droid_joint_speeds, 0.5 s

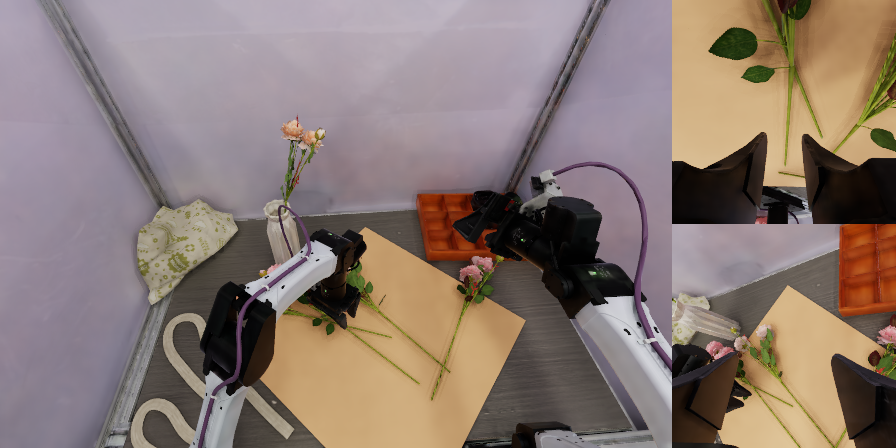R joints -1 65 65 -21 -12 28, 366 -256 317, 92 21 -34, 0 -86 -51, 89. L joints -38 126 108 -74 -2 -88, 311 24 82, -1 3 -100, 77 -64 -3, 32. Camera -73 48 831, 69 -2 -73, -6 -100 -3

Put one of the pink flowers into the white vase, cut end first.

[0.00, 0.00, 0.00, 0.00, 0.00, 0.00, 0.00, -0.01, 0.08, -0.09, 0.13, 0.00, 0.02, 0.82]
